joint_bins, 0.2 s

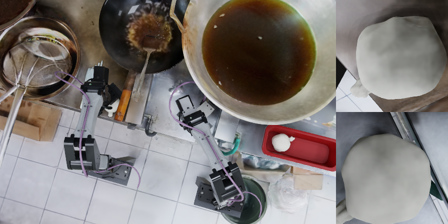R joints 40 106 77 -57 11 67, 294 -61 88, 17 -11 -98, -46 -89 2, 89. L joints 13 94 65 -63 0 -45, 269 320 98, -2 -1 -100, 85 -53 -1, 89. Camera 140 18 1384, 12 3 -99, 26 -96 0

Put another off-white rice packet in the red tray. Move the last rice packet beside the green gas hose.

127 134 121 140 128 126 255 128 132 119 141 128 128 254
